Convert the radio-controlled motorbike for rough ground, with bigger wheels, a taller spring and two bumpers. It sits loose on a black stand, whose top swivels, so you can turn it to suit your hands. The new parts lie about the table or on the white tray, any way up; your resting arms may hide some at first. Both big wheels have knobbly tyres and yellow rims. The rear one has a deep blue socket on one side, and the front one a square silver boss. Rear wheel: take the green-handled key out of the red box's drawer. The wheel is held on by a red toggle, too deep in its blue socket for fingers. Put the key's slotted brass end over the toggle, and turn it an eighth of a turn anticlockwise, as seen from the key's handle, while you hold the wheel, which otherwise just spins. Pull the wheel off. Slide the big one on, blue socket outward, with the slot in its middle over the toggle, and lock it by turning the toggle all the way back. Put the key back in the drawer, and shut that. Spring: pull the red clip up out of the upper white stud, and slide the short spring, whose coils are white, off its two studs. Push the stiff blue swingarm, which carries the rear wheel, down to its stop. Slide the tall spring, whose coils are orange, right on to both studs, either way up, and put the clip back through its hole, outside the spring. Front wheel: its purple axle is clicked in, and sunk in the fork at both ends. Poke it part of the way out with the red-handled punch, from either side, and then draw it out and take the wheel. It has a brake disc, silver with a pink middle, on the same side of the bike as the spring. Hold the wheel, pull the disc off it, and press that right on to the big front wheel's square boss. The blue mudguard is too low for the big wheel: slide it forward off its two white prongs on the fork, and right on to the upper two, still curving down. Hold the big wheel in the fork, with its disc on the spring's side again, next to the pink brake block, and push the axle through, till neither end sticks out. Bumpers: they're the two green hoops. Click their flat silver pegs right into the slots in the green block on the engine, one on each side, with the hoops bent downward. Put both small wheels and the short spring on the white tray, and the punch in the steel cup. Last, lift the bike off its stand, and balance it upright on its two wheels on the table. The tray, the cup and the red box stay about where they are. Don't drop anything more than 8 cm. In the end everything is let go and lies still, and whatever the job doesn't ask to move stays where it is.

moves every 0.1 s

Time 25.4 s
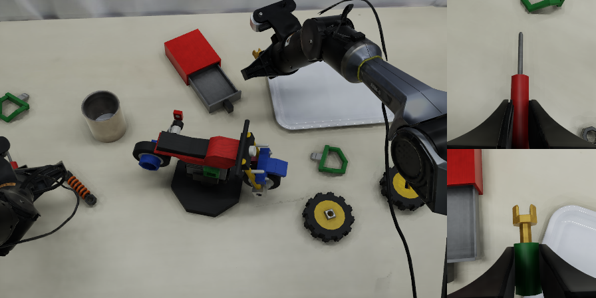C563 R523664385474585546587499550018 L412672325464573558586502551014

R542498497 L502499500
R532499498 L502499500
R533499498500502501490
R536500497500503501490 L502499500
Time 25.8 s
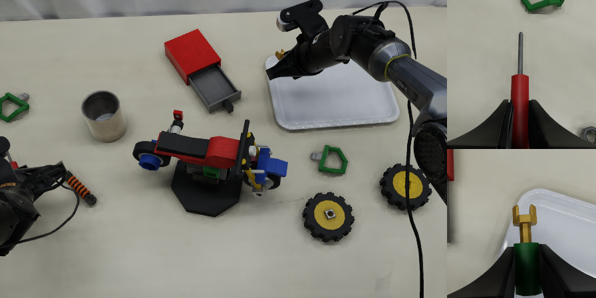C563 R534664384475586545588500548018 L412672325464573558586502551014

R541500496
R532499498
R533500497501503500490
R535501495501503500490
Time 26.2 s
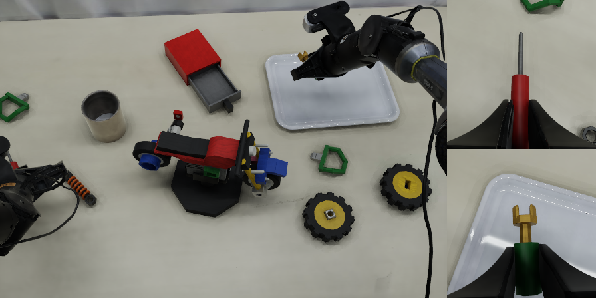C563 R545664384476586546589500546018 L412672325464573558586502551014

R540502493501503500490
R532501496501503501490
R532502495501503501490
R535503494501503501490
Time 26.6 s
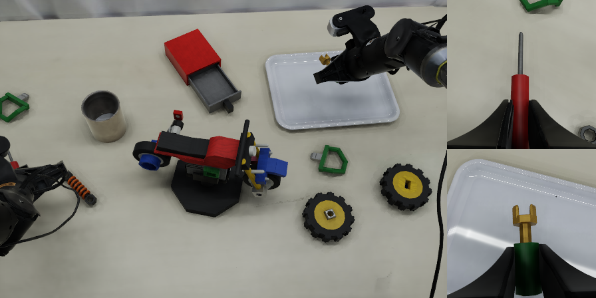C563 R556665383477585547590500544018 L412672325465573558586501551014

R541504491501503500490
R532503494501503500490
R532504493502503500490
R534505491502503500490
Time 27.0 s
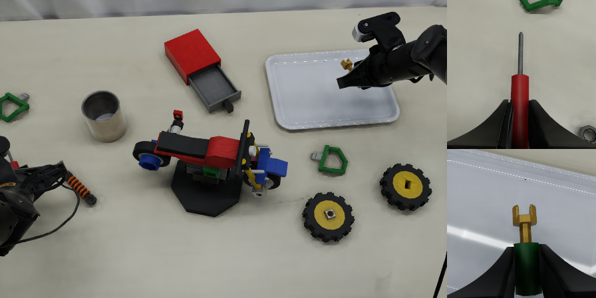C563 R567667381478585548591500541018 L412672325465573558586501551014

R540507489501504500490
R531505492501504500490
R531506491501504500490
R533507489501504500490
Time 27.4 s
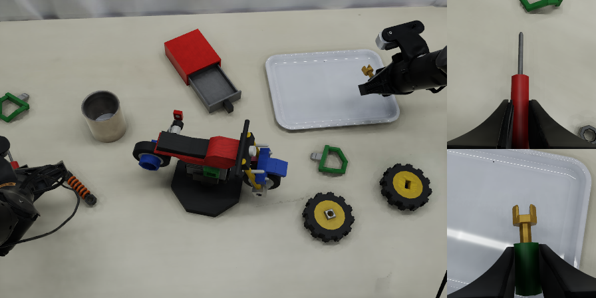C563 R578669379480585549593499538018 L412672325465573558586501551014

R539510487501504500490
R530507490501503500490
R530508490501504500490
R532512487500504500490
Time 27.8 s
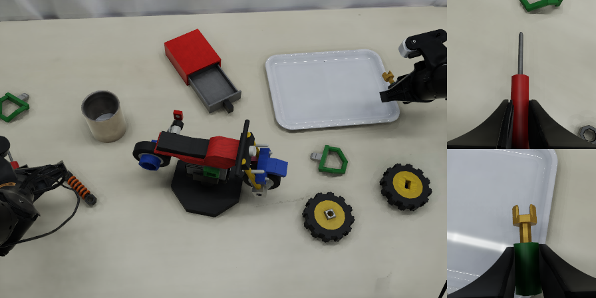C563 R589670377482584551594499535018 L412672325465573558586501551014

R536515485500505500490
R529513487500504501490
R524516488499503501490
R519517489499503501490
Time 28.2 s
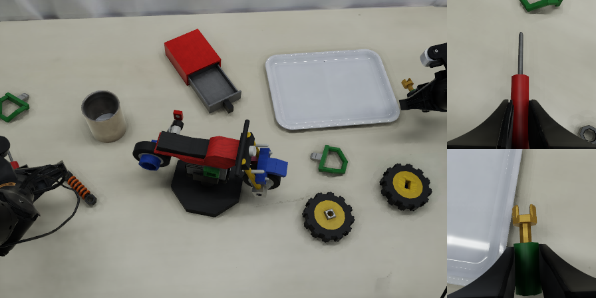C563 R599673375484584553595498531018 L412672325465573558586501551014

R518518489499503501490
R516517489499503501490
R511513491
R506513493
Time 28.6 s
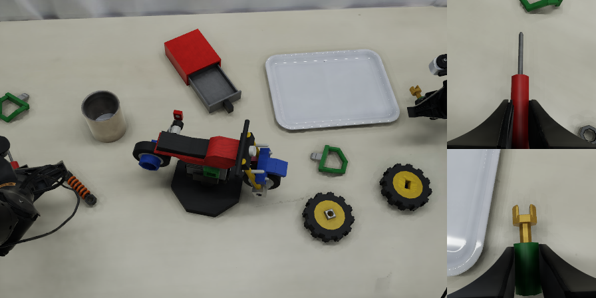C563 R603676373485583553595498530018 L412672325465573558586501551014

R502514495
R501516495
R501517494
R501516494
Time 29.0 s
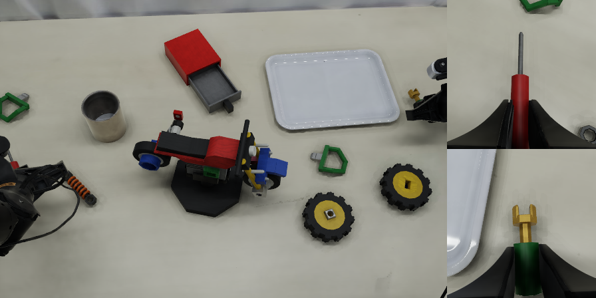C563 R603679373485583553595498530018 L412672325465573558586501551014

R502515494
R502513494
R501510494
R501508494
